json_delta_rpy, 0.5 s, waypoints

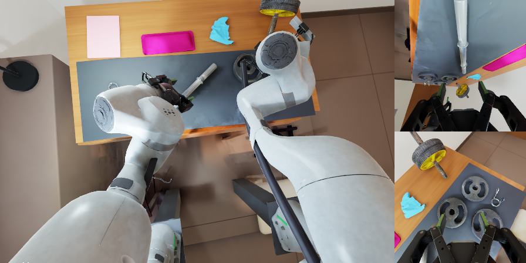R 678 -238 169, 35 -48 -80, -80 -60 1, 83. L 599 120 160, 36 -48 -80, 81 59 2, 83. Camera 396 136 737, 7 -8 -99, -14 -99 7

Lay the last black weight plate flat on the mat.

{"right": {"position": {"x": 0.2, "y": -0.2, "z": 0.0}}, "left": {"position": {"x": -25.6, "y": 12.1, "z": 9.6}, "rotation": {"roll": 0.8, "pitch": 1.2, "yaw": 0.2}, "grip": 0.94}}
